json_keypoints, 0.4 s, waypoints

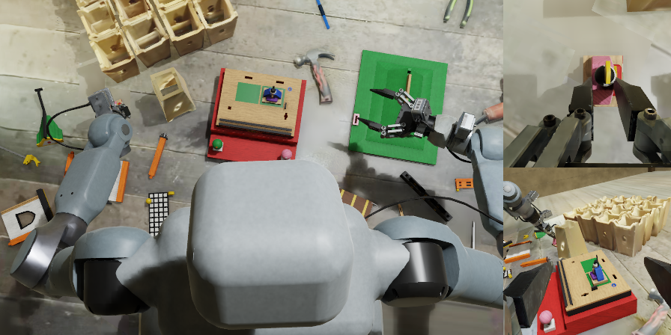R 369 -270 296, 43 88 -19, 89 -45 -9, 80. L 452 398 45, 46 19 -87, 37 -93 -1, 19. Camera 13 18 1544, 17 -1 -99, -3 -100 0
{"right": {"points": [317.8, -376.0, 318.9, 324.4, -247.5, 300.2, 413.5, -292.5, 291.3]}, "left": {"points": [396.8, 375.4, 149.3, 459.0, 380.5, 45.0, 444.8, 416.4, 45.4]}}

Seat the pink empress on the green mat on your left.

{"right": {"points": [317.7, -376.1, 318.9, 324.4, -247.6, 300.0, 413.3, -292.4, 291.2]}, "left": {"points": [388.1, 363.0, 164.7, 448.0, 375.0, 60.9, 441.0, 393.7, 61.0]}}
